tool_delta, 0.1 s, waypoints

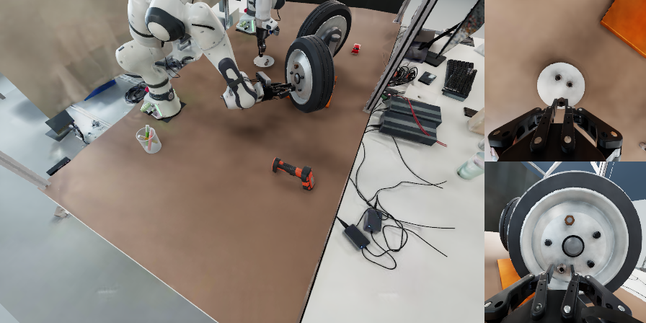R 236 719 942, 95 0 30, 29 -22 -93, 42. L 104 791 1380, -1 100 0, 21 0 -98, 20. Camera 863, -2 83 56, 100 2 0

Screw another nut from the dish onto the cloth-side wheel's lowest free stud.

R502500491500500500501 L500500496498497503480
